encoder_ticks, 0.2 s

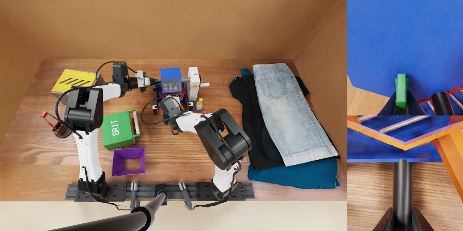R joints 36 107 52 -4 16 25, 364 -51 20, 58 5 -81, 10 -100 0, 16. L joints -9 133 85 16 68 61, 502 32 115, 21 -96 -18, -85 -9 -51, 7. Camera -48 -50 805, 46 0 -89, 0 -100 0
2453,3269,2644,2003,2232,2330,16,1947,3561,3013,2232,2826,2742,7

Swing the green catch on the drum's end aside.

2451,3271,2645,1998,2226,2326,0,1944,3554,2972,2327,2811,2833,7
